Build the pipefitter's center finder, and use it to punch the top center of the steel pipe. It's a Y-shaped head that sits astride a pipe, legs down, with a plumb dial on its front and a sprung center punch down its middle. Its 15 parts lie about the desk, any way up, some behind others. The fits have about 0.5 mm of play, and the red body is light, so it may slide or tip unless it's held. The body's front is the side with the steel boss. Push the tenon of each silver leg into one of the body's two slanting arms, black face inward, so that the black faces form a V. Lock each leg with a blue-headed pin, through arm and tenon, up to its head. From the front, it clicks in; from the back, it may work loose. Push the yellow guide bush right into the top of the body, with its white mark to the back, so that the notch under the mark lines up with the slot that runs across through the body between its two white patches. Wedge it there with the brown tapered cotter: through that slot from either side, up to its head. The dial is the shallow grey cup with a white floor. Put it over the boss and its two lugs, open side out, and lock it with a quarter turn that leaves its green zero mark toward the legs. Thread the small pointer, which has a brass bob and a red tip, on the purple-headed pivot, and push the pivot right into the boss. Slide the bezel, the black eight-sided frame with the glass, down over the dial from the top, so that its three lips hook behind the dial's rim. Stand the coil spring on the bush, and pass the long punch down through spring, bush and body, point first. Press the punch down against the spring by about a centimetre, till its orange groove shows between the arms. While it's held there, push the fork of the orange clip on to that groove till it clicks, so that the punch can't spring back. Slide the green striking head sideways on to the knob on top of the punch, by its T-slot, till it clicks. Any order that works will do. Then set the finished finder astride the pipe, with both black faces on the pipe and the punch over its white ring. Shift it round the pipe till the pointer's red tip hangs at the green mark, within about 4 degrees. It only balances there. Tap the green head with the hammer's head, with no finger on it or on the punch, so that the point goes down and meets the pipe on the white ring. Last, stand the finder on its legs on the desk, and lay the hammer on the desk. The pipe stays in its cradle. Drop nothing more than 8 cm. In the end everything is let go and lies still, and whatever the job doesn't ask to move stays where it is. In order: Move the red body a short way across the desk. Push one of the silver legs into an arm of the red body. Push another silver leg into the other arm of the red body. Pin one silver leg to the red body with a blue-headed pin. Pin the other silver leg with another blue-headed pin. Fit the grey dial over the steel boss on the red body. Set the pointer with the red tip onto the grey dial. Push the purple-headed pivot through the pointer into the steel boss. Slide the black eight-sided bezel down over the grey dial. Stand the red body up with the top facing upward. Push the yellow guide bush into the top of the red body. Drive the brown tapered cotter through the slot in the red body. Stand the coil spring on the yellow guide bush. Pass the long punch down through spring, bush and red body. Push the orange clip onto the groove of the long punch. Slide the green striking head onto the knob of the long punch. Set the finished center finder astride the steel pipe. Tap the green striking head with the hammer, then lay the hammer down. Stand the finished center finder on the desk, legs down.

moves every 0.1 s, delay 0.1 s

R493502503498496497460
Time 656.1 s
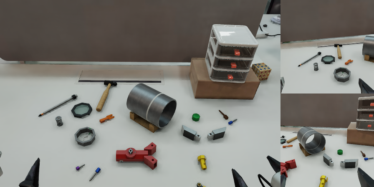C539 R561609323470499595595494530088 L434605325512498599599503488088

R486505506495493494460
R473504513493486490474
R465501518492481486493
R458502524491477483500
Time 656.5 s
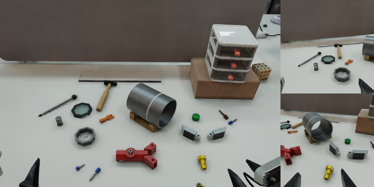C539 R554615327460515590590490542049 L434605325512498599599503488088

R454506527490475482500
R451511529489473480500
R449515530487472479500
R449519528485472479500
